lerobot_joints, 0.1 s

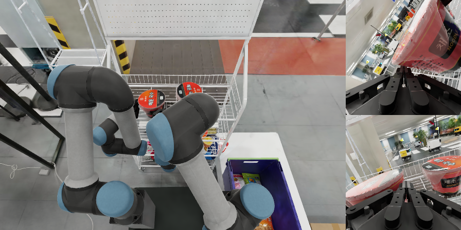R joints -140 -46 128 -251 -128 24, 439 92 1038, 99 2 -14, -2 -96 -29, 1. L joints -185 -46 143 -265 -115 59, 488 236 1023, 84 -50 -19, -43 -43 -79, 1. Camera -112 37 1817, 54 2 -84, 1 -100 -1
{"right_j1.pos": -140.3, "right_j2.pos": -46.5, "right_j3.pos": 128.4, "right_j4.pos": -251.4, "right_j5.pos": -128.1, "right_j6.pos": 23.5, "right_grip.pos": 1, "left_j1.pos": -185.2, "left_j2.pos": -46.3, "left_j3.pos": 143.0, "left_j4.pos": -264.7, "left_j5.pos": -115.0, "left_j6.pos": 59.1, "left_grip.pos": 2}

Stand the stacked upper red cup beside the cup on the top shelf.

{"right_j1.pos": -142.6, "right_j2.pos": -43.3, "right_j3.pos": 126.3, "right_j4.pos": -256.1, "right_j5.pos": -126.0, "right_j6.pos": 21.5, "right_grip.pos": 0, "left_j1.pos": -186.6, "left_j2.pos": -44.2, "left_j3.pos": 139.9, "left_j4.pos": -265.5, "left_j5.pos": -114.3, "left_j6.pos": 59.7, "left_grip.pos": 1}
